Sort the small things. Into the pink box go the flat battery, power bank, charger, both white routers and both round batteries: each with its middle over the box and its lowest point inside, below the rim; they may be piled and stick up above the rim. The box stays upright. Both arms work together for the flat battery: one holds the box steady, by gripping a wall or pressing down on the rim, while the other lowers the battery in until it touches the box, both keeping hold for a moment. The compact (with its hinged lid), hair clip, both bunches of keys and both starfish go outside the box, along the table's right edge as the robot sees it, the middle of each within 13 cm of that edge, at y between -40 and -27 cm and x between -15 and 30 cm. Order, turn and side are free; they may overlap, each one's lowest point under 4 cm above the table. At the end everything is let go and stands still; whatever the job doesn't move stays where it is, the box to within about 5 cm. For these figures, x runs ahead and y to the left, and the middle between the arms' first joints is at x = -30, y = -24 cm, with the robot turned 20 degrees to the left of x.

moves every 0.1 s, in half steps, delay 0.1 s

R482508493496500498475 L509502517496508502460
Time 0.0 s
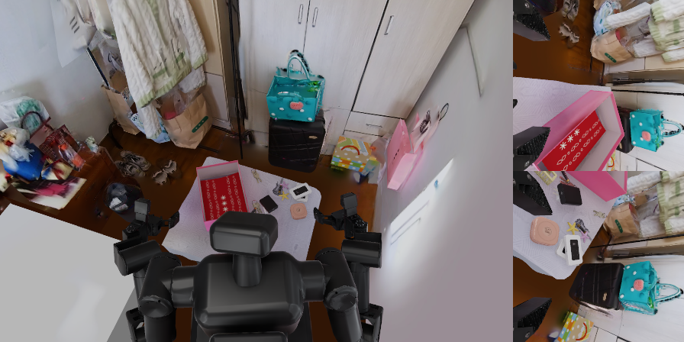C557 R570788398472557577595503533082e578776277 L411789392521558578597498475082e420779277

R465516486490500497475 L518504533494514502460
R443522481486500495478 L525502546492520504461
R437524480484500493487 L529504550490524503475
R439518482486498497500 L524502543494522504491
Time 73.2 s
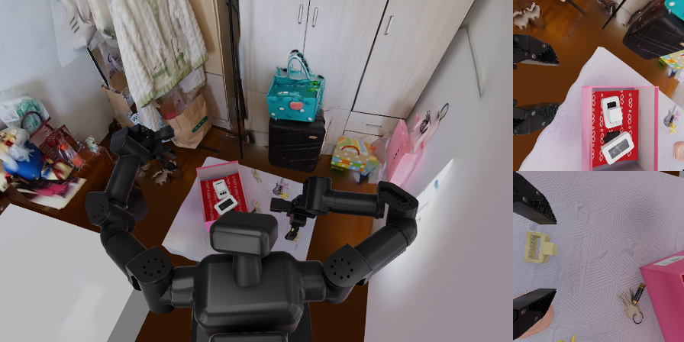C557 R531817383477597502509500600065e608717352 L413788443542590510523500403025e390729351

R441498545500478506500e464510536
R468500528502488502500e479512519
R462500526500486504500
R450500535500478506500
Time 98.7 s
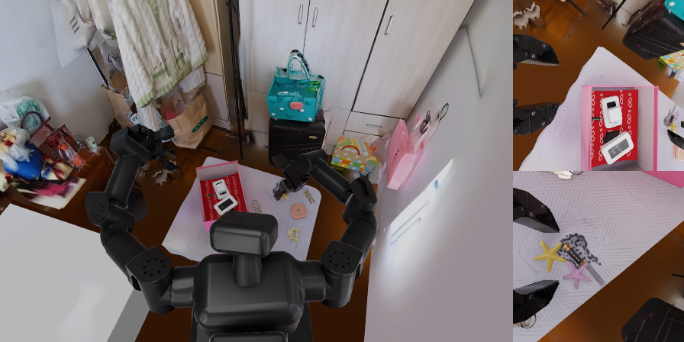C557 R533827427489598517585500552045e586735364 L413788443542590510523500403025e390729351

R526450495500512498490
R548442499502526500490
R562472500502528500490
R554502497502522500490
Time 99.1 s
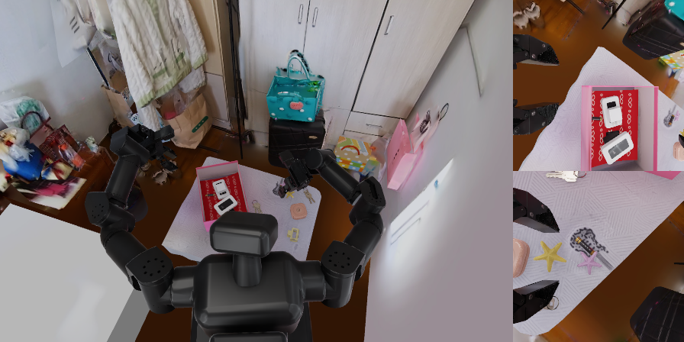C557 R542818426493598519592499539045e591734361 L413788443542590510523500403025e390729351

R541514490500516500490
R534510494500514500490
R518502499500508500490
R506510500
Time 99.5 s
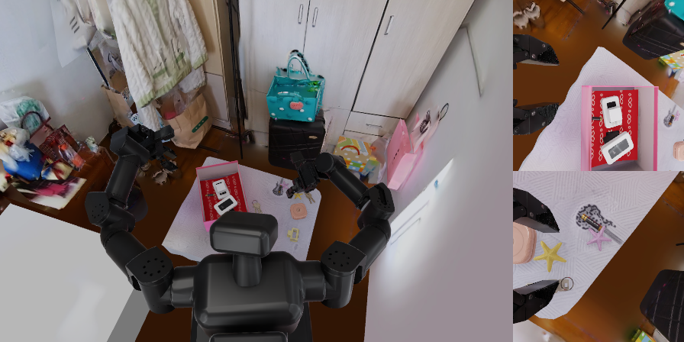C557 R549821425495598519595499530045e596735357 L413788443542590510523500403025e390729351

R500516500500502502490
R502518500
R502514500
R500512500
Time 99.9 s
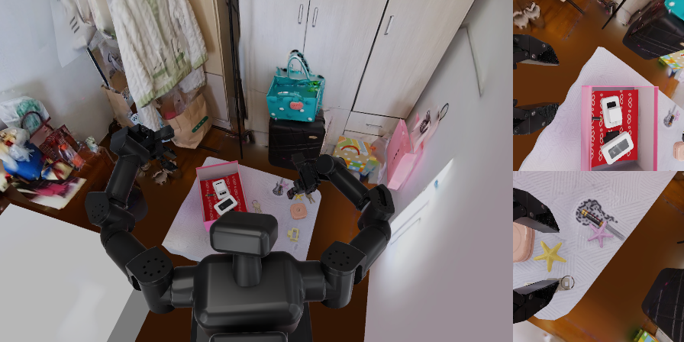C557 R549824425494598519596500530045e596736357 L413788443542590510523500403025e390729351

R500514500500502500490
R502514500
R502514498
R500508498
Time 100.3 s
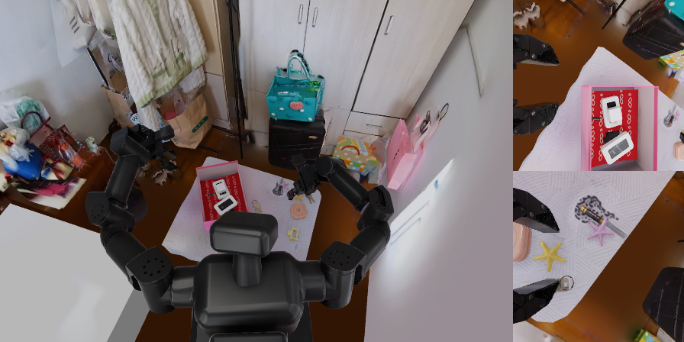C557 R550826425495598519596500529045e596736357 L413788443542590510523500403025e390729351

hold
hold
hold
hold
R500498502500502500516
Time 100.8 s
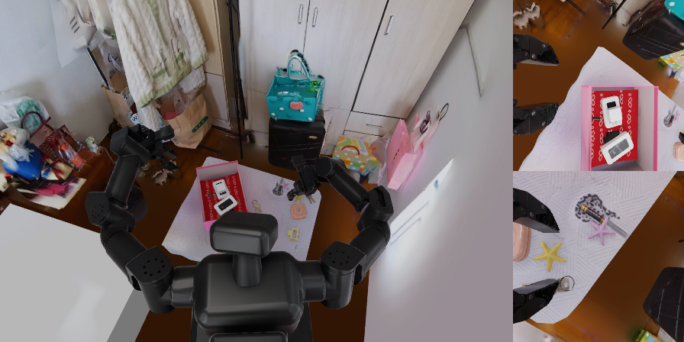C557 R550827425495598519596500529045e596737357 L413788443542590510523500403025e390729351

R500498502500502500516
R500498500500500500513
R500500500500500500507
hold
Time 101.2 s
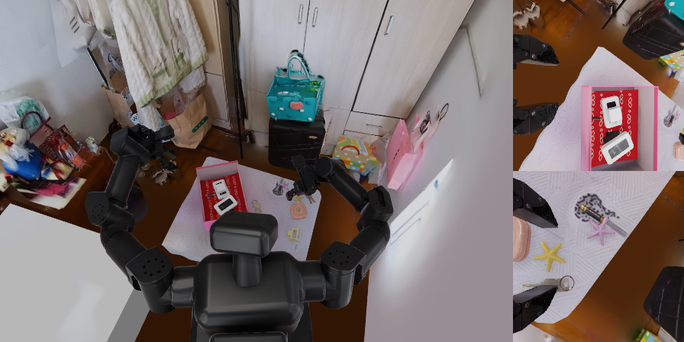C557 R550827425495598519596499528058e596737357 L413788443542590510523500403025e390729351

hold
hold
R500480500
R500460500500496500500
R498456508502480500500
